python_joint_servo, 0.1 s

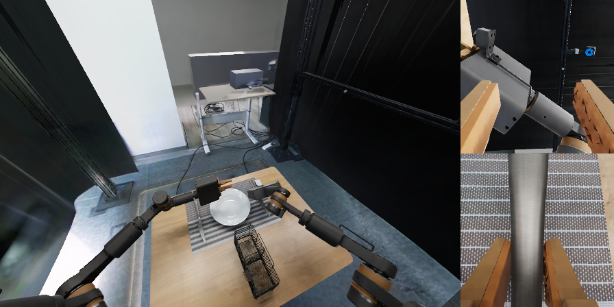R joints 143 -93 33 66 10 -60 -143, 650 -143 52, 59 21 -78, 33 -94 1, 14. L joints -114 -93 125 -86 -83 33 -14, 586 5 193, 38 -92 0, 0 0 100, 33. Base. Camera 145 -1 741, 77 0 -64, 0 -100 0
right.servo_j([2.495, -1.616, 0.576, 1.146, 0.172, -1.055, -2.488])
right.gripper.move(0.014)
left.servo_j([-1.988, -1.617, 2.178, -1.502, -1.448, 0.575, -0.246])
left.gripper.move(0.033)
base.move(0.000, 0.000, 0.000)

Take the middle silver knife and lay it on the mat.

right.servo_j([2.495, -1.617, 0.575, 1.146, 0.168, -1.043, -2.488])
right.gripper.move(0.000)
left.gripper.move(0.032)
base.move(0.000, 0.000, 0.001)
